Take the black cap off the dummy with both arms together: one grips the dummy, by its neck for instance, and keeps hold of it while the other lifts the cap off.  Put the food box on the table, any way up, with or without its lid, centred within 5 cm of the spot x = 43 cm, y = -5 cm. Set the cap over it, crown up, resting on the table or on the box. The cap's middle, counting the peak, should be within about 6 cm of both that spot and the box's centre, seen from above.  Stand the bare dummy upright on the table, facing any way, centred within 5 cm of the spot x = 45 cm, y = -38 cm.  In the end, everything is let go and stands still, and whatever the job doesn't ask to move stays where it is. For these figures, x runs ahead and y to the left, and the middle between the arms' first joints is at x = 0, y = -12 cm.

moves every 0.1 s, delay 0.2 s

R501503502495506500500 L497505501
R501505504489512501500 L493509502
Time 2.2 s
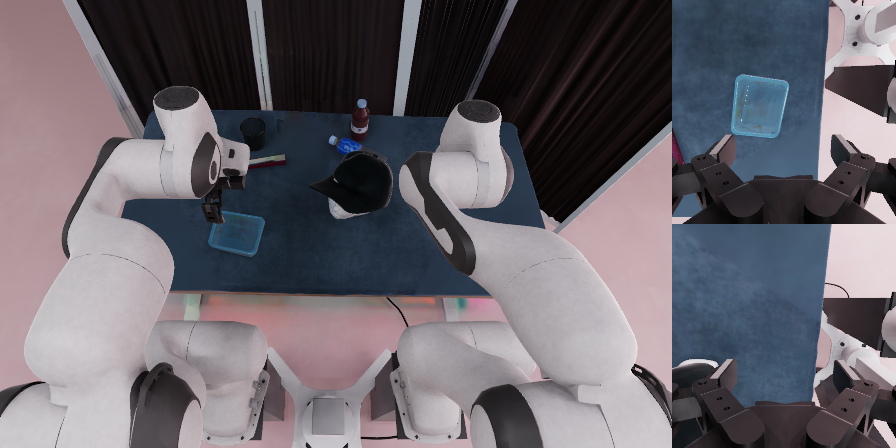C561 R566701366502600498506498400085e569614249 L442696368500600502499502400085e443614248

R501508506484518501500 L490514503
R501510509480521502500 L488518504
R501512513478522503500 L486521504
R500513514477522503500 L484522505
R499513514477523503500 L483523505
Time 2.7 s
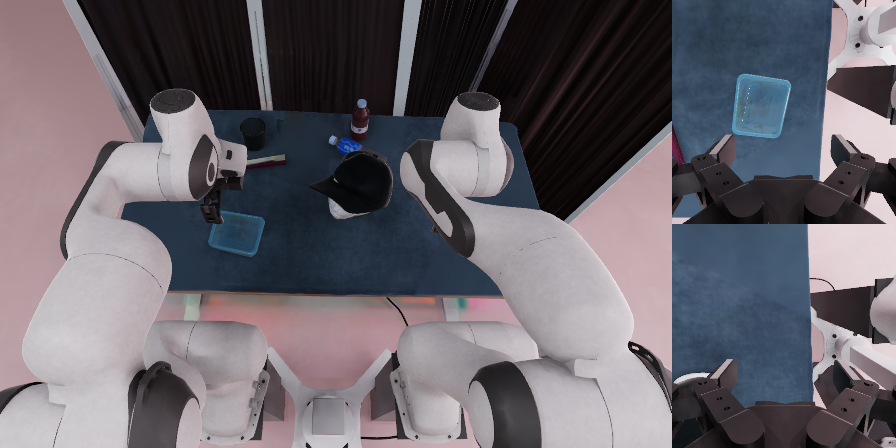C561 R566702365501599490493490401085e568612254 L441698369501600503500503400085e442614249

R498512514477523504500 L482523505
R498512513478523504500 L482522505498500502500
R498511513478522504500 L482522505
R498511513478522503500 L482522505498500502495
R498511513478523503500 L482522505498500502495
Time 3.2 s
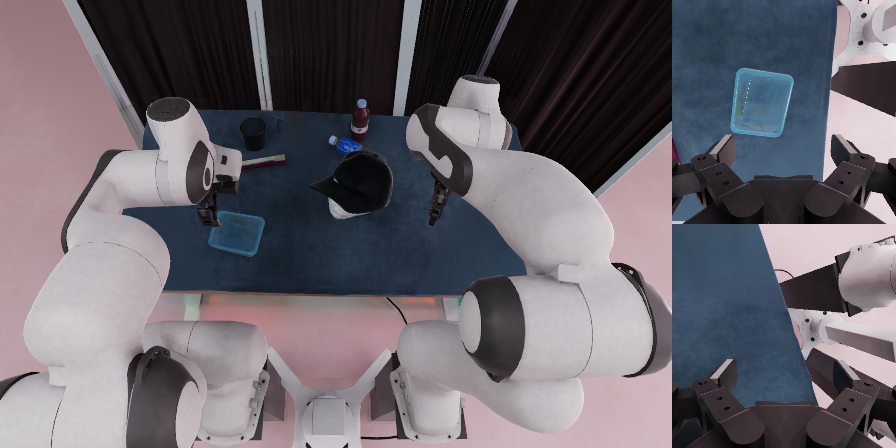C561 R567706369492593465465465413085e568606278 L437704370501600503500503400085e442612252

R499512515479523504500 L482522505498501502495
R499513516479523504500 L482522505
R500514517479523504500 L482522505
R500514518478523504500 L482523504
R499515519478523504500 L482523504
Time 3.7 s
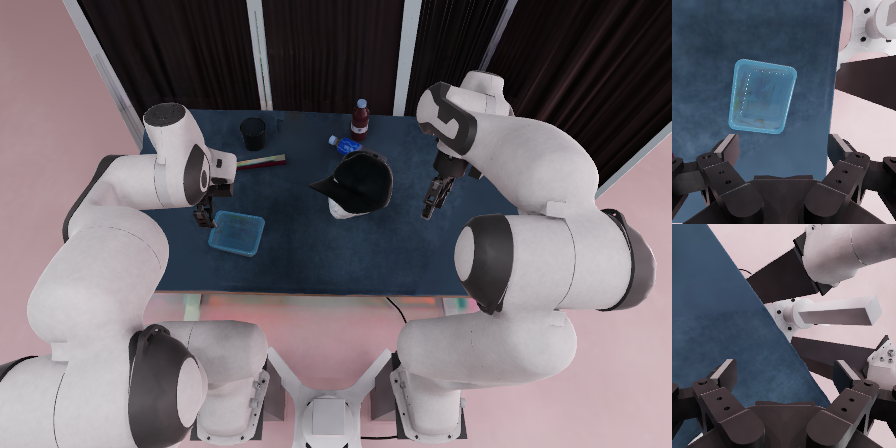C561 R567710372478583449445446436085e570607297 L433709372501600502501502400079e442611257

R499516521478523504500 L482523504499500501500
R499517521478522503500 L482522504
R499517522478522503500 L482522503
R499517522479522504500 L482522503
R499517523479522504500 L482523503498501502500
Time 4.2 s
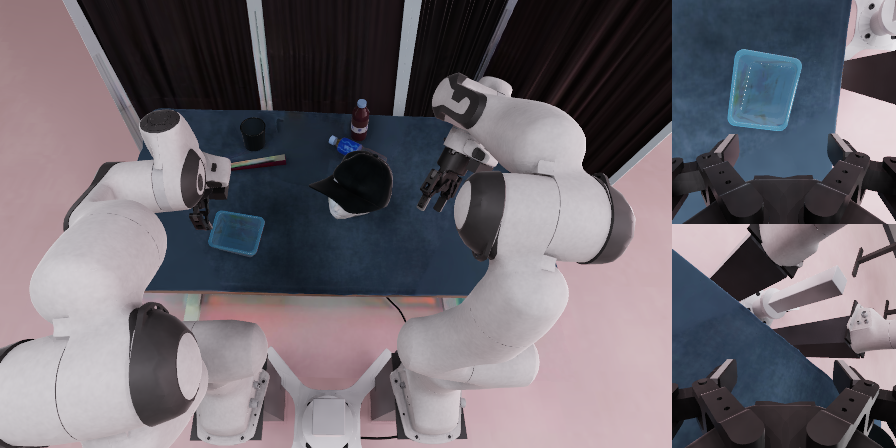C561 R567716378460569440433433467085e574612315 L429715374502600503502503400079e442609262

R499518523479522504500 L482523503498501502500
R500518524479522503500 L482523503498501502500
R500519525479522503500 L482523503498501502495
R500520526479522504500 L482523503498501502495
R500521526479522504500 L482523503498501502495
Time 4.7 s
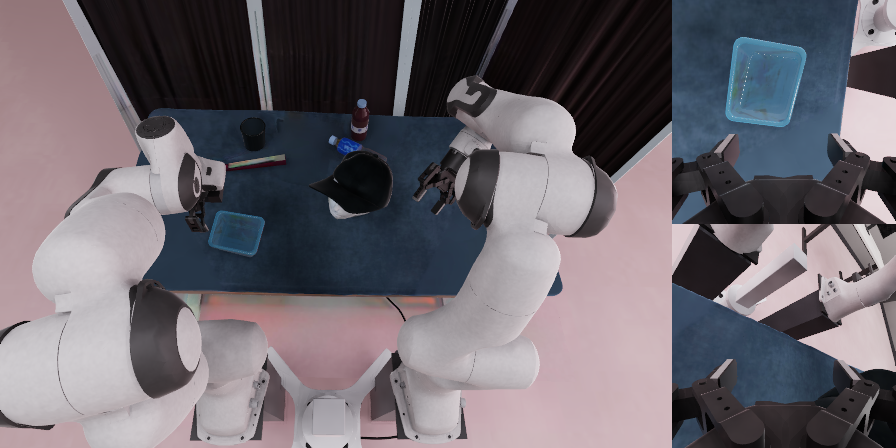C561 R567723384442554439431428502085e579620329 L425721375502600502502502400079e441608267

R500522527479522504500 L482523503
R500522527479522504500 L482522503
R500521526479521504500 L482522504
R500520525479521504500 L482522504
R499520525479521504500 L482522504
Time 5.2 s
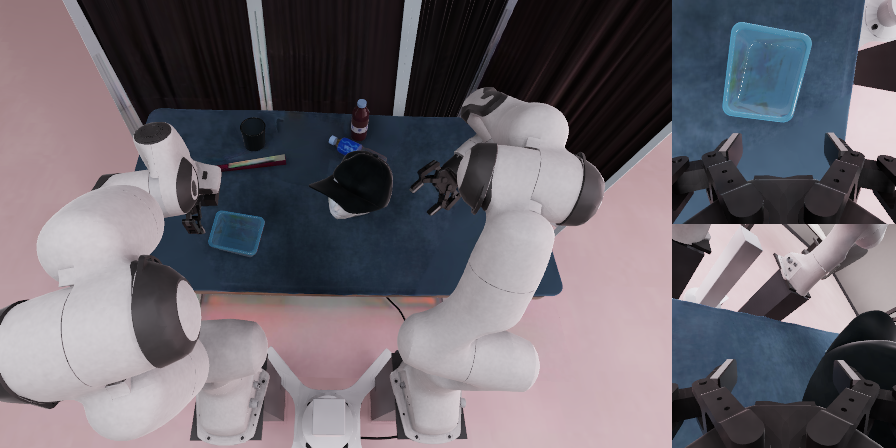C561 R566731393424539447438431538085e584630340 L421727376501600502502502400074e440607273

R499519524479521504500 L482522504
R498518522479521504500 L482522504498500502500
R498517521480521504500 L482521505
R498517520480521504500 L481521505
R494522523480521504500 L481521506
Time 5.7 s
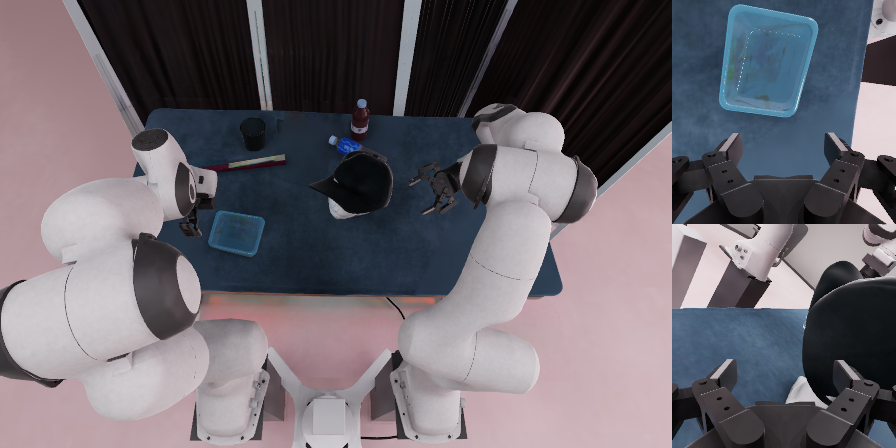C561 R565738400411526462454443568085e589639347 L417732377501600502503502400074e439606280

R490527526480522503500 L481521506
R481532525482521503500 L482520505498501501495
R475533521484518503500 L484519505498501501495
R472529516486515502500 L486517505
R476521511489510502500 L489513504
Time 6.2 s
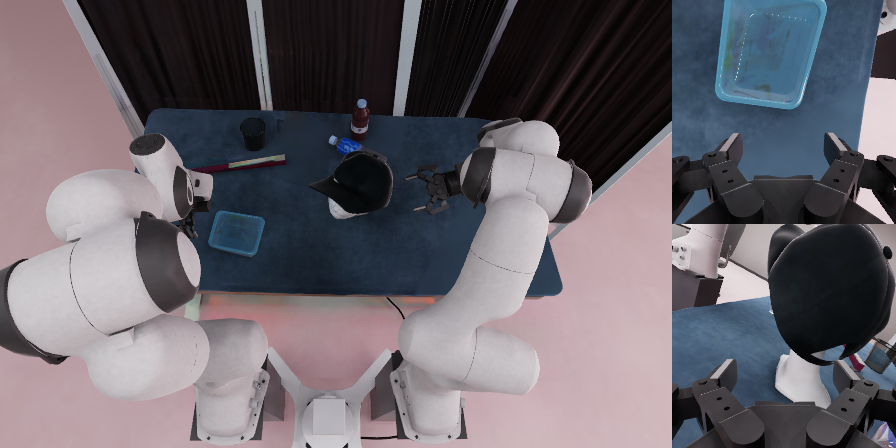C561 R562746409403517482476459588085e591645350 L413738379500600501503501400071e438606286

R477515508491509501500 L490512504
R480511507492509501500 L491511503
R482510506492509501500 L491510503
R484509504493508501500 L492510503
R486508503494507501500 L492510503
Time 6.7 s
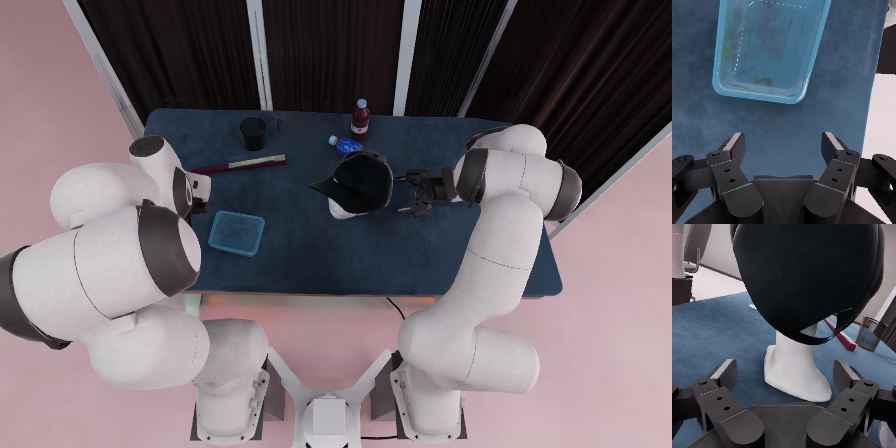C561 R554753413401514492488469594085e590648353 L411741379500600501503501400069e437606290

R487508502494507501500 L493509503
R488507502494506501500 L493509502
R488507502494506501500 L493509502
R488507503495506501500 L493509502
R490505502496505501500 L494509502
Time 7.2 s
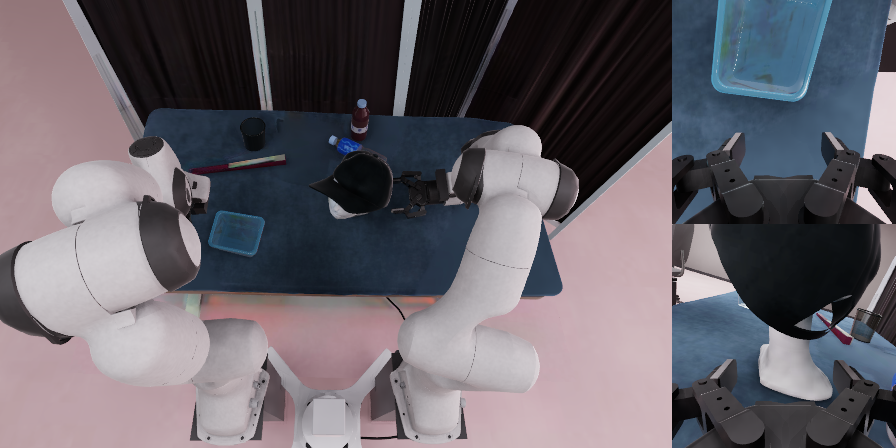C561 R550755414401513497493474596085e589648353 L410742380500600501502501400069e437606292

R492504501497504501500 L494508502
R495503501497503500500 L495507502
R496503501497503500500 L495507502
R496502501497503500500 L495506502
R496502501498503501500 L495506502
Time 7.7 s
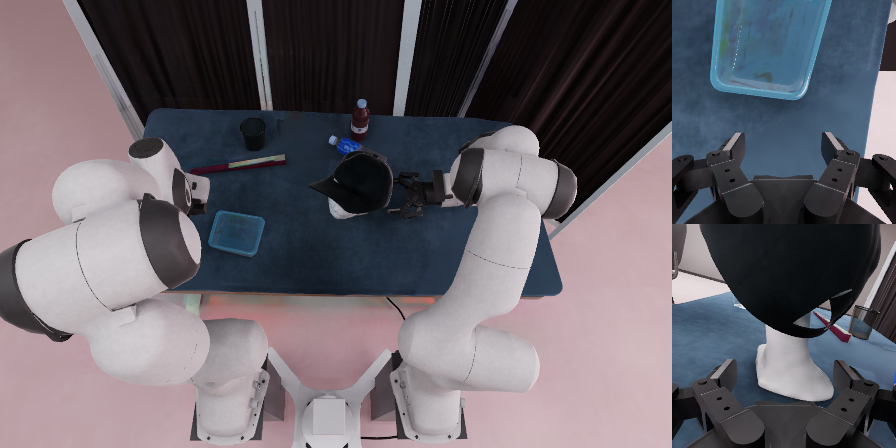C561 R548756414401513499496476597085e588648353 L409742380499600501502501400069e437607293

R496502501498503501500 L495506502
R496502501498503501500 L496507502
R496502501498502501500 L496507502
R496502500498502501500 L496506502
R496502500498502501500 L497505502
R496502500498502501500 L498504502
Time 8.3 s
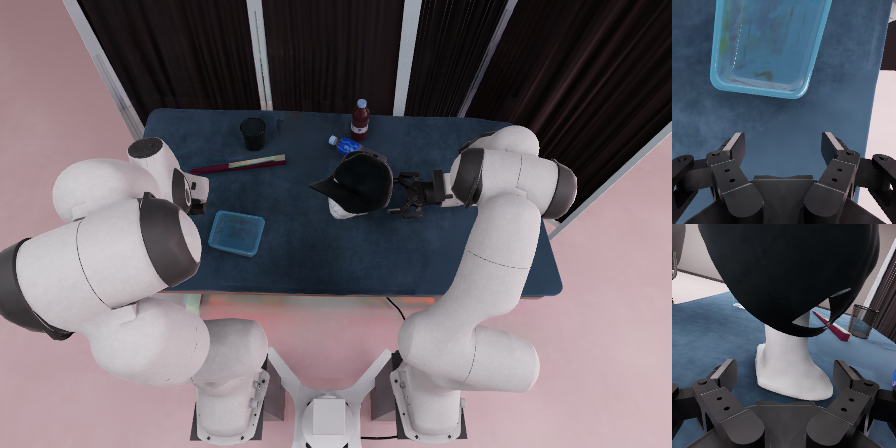C561 R548756414401513499496476597085e588648353 L409743380499600500502500400069e437607293

R496502500498502501500 L498504501
R496502500498502501500 L498504501
R496502500498502500500 L498504501
R497502500 L498503501
R499502501 L499503501
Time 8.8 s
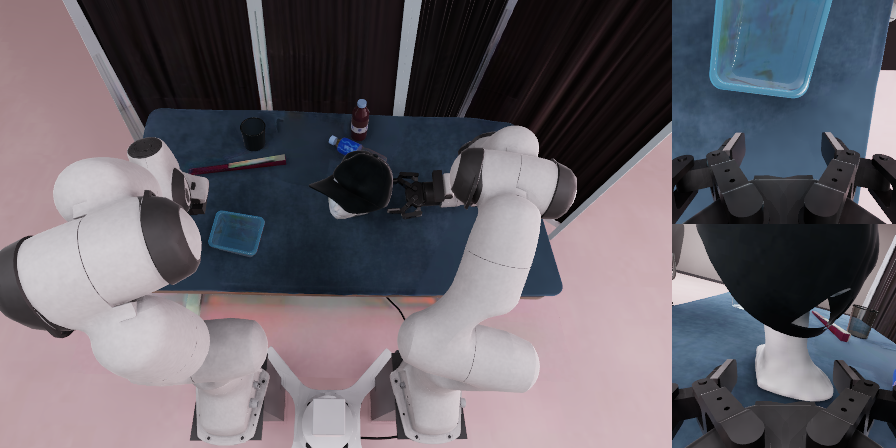C561 R547756414401512500497477597085e588648353 L409743380500600500502500400069e437607294

R500500501 L499503501
L500502501
hold
hold
hold
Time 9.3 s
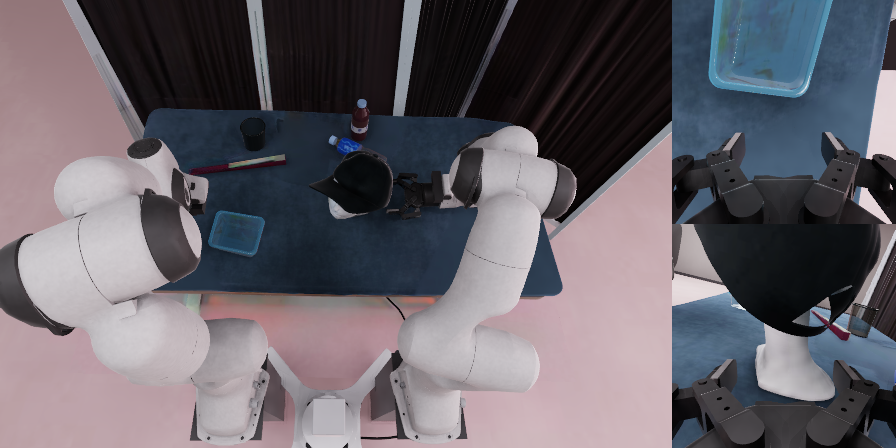C561 R547757414401512500497478597085e587648353 L408744380500600500502500400069e437607295

R485501501 L502511502
R470501501500501500500 L504520503
R462502500 L505525502
R455503498 L506529501
R453502497 L507530501
R459501498 L508526501
R466500498 L508527501
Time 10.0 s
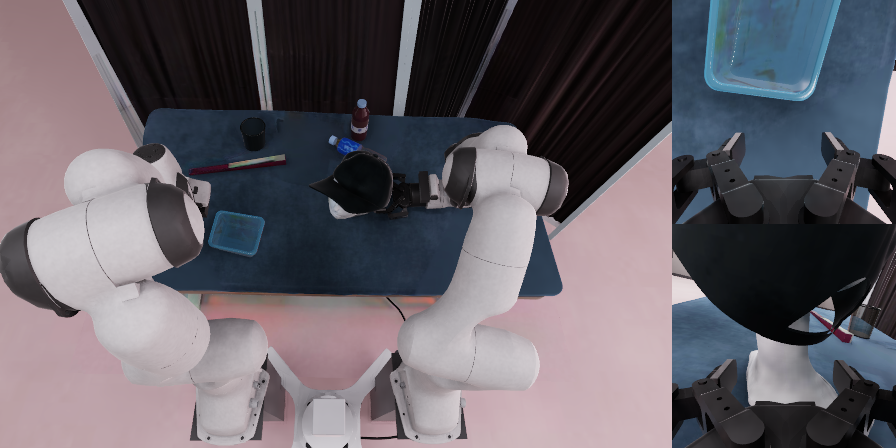C561 R538758415401512501499478598085e585648354 L408749381500600500503500400069e436608300

R472499498 L508527501
R477498498 L508528501
R481498498 L507526501
R485498498 L507522501
R492497498 L505514502
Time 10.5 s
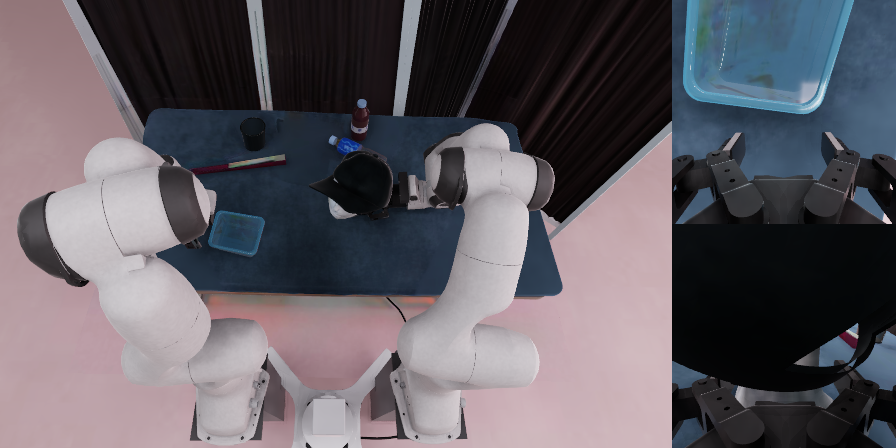C561 R522760415401512501498480598085e579648355 L410760381500600500503500400069e436611311

R497496498 L504506503
R500496499 L504501504
R501496499 L504498504
R501496499 L504498503
R501496499 L504498502
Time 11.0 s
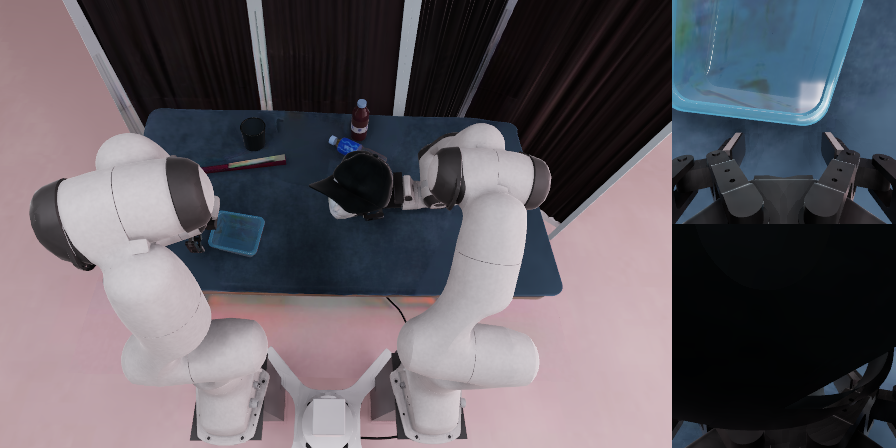C561 R519760415401512501498480598085e577648355 L410765381500600499503499400069e436613317

R501496499503501500460 L504498502
R501496498503501500460 L504498502
R501497498502500500460 L504498502
R501498498502500500460 L504498502
R501498498502500500460 L504498501
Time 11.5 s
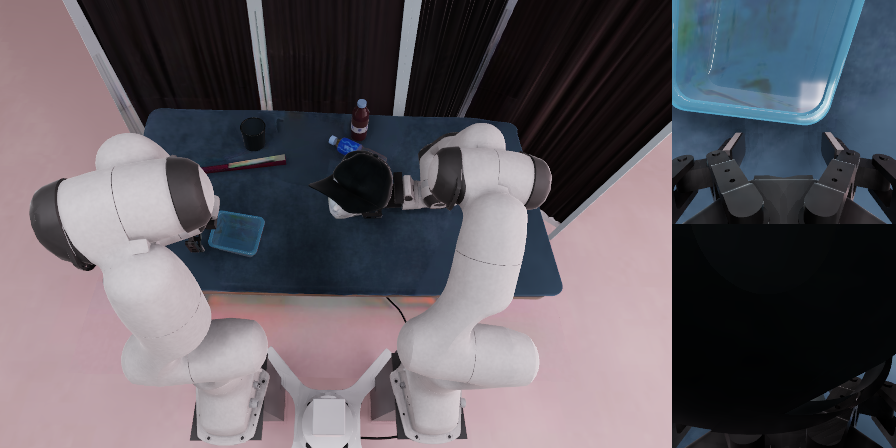C561 R519760415401512501499479598067e577648355 L410765381500600500503500400069e436613317

R500498498502500500460 L504498501
R500498498501500500460 L503499500
R500498498 L502499500
R500498498 L502499500
R500498498
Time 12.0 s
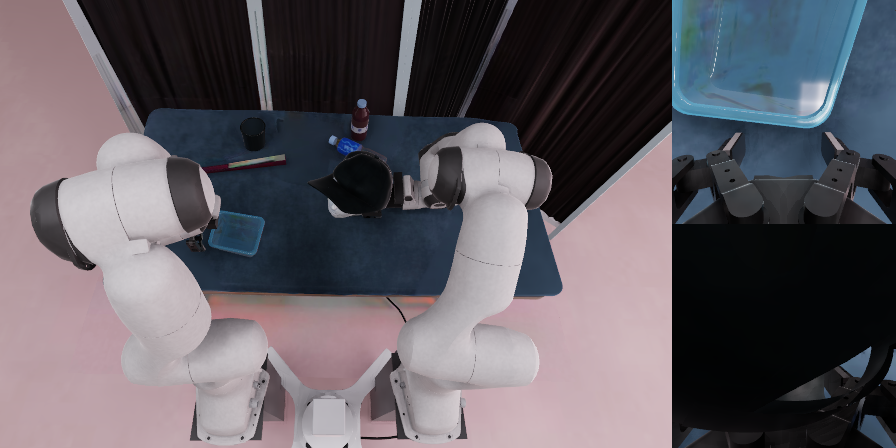C561 R519760415401513502499479598064e577647355 L411765381500600500502500400069e436613317

R500498498
R500493498
R500490499
R500487499
R500486500
R500485500
R500486500
R500487501
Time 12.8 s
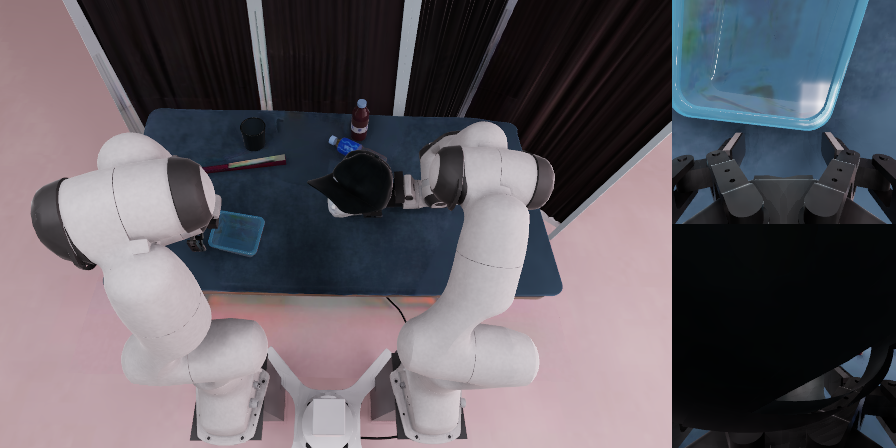C561 R519757415401513502499478598064e577645354 L411765382500600500502500400069e436613317

R500490501
R500493501
R500495501
R500496501
R500497501
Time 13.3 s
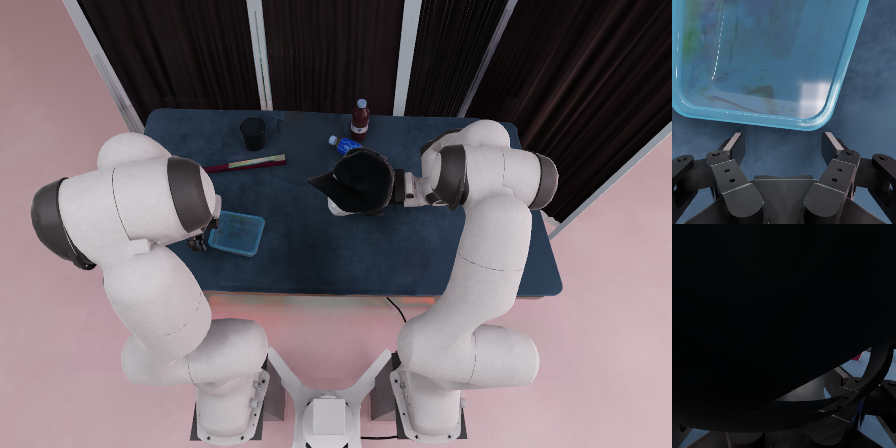C561 R519755415401513502499477597064e577643352 L411765382500600500502500400069e436613317

R500497501
R500497501
R500498501
R500498501
R500498501
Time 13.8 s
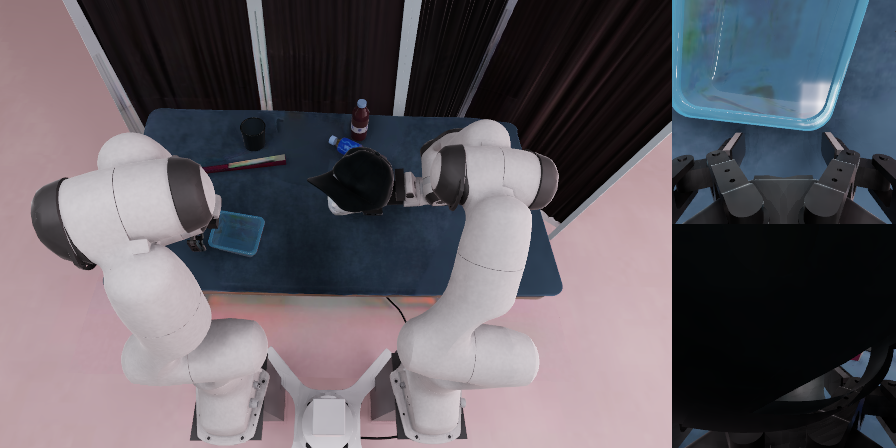C561 R519754415401513502499477597064e577643352 L411765382500600500502500400069e436613317

hold
hold
hold
hold
hold
hold
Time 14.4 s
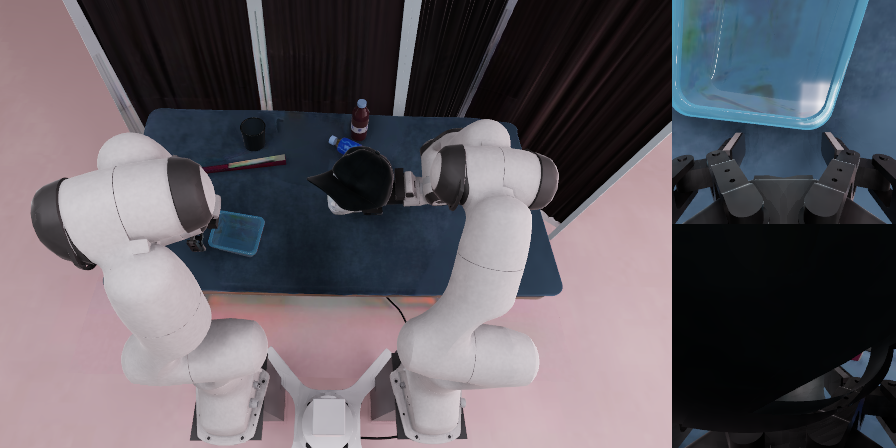C561 R519754415401513502499478598064e577643352 L411765381500600500502500400069e436613317

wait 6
R515501496501503500490 L506500501
R529501491501507500490 L512500502
R541501487501510500490 L517500502
R548500482501512500490 L527500503
R550498480502513500490 L533500504
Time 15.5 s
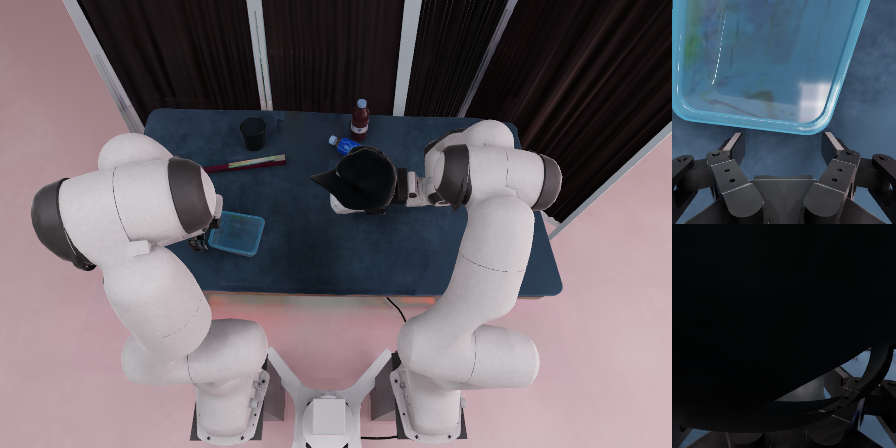C561 R523754415401512505502479598064e579642351 L413765382500600500503500400069e437613316

R547497480503513499490 L537500504
R545496481503513499490 L540500505
R544496481504513499490 L540499505
R542496482504513499490 L539499504
R543497483503514499490 L538500504
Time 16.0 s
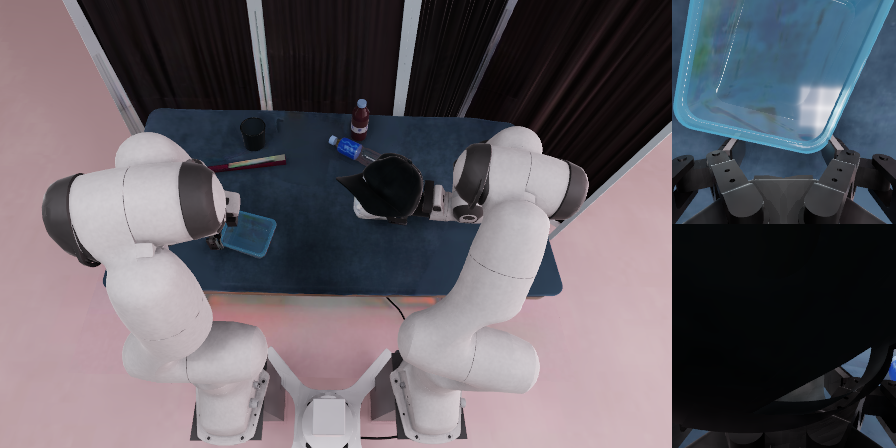C561 R541755410403512519516480597064e587639347 L425765383500600500503500400069e440612316

R544497483503514499490 L538500504
R543497483503514498490 L537500504
R544498483504514498490 L538500505
R544499483504515498490 L538500506
R543500484503515498490 L537500507
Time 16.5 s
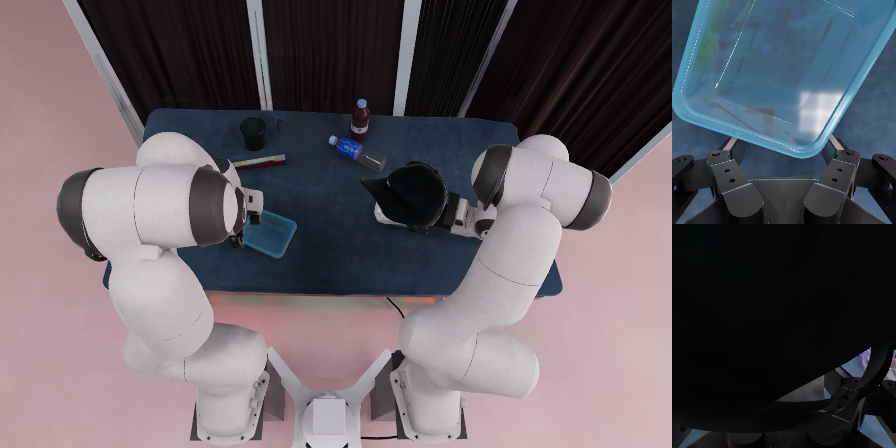C561 R559754404406512533530479593064e593636343 L441765385501600500504500400069e444612316

R531504487503511499490 L540500509
R520508491503507499490 L543500510
R509509495503504498490 L537501510
R502516498503502498490 L538502510
R499522498503501498490 L538504509
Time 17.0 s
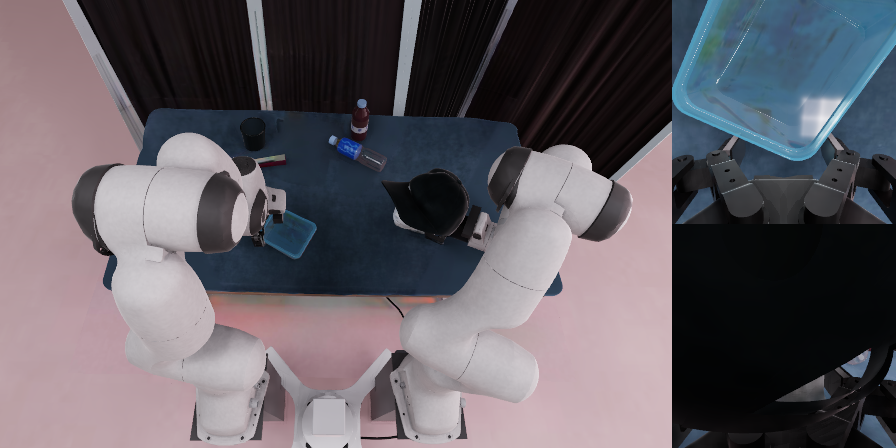C561 R572755400411512545542479588064e599635339 L454764385501600501504501400069e448612315

R499522499502501498490 L535505509498502501500
R500520500 L533507509498502501500
R501516502 L522509508497502502500
R501512503503501498490 L511510507497502502500
R502511504503501498490 L495505506497502502515
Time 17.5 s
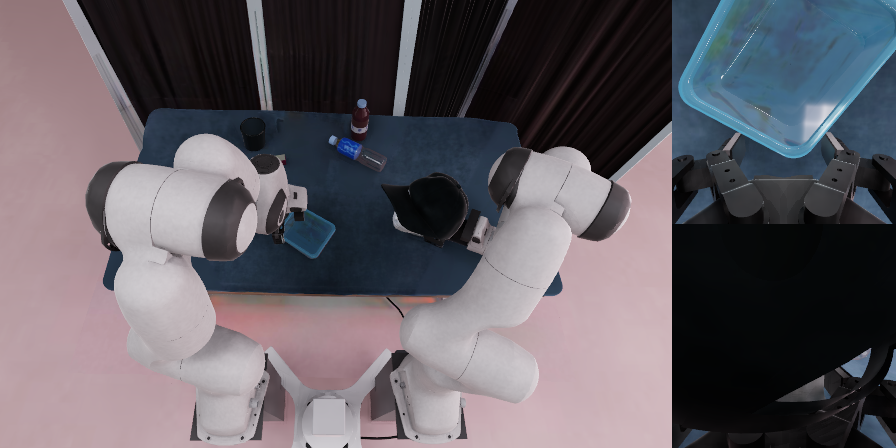C561 R572758398412512546542478588064e600637340 L470762387502600502503502400069e452612315

R501510503 L484499505497501502515
R501509502 L482484504498501502515
R500508502 L482469504498502502500
R500507501 L484457504499503502500
R500507501 L494450502497499499500
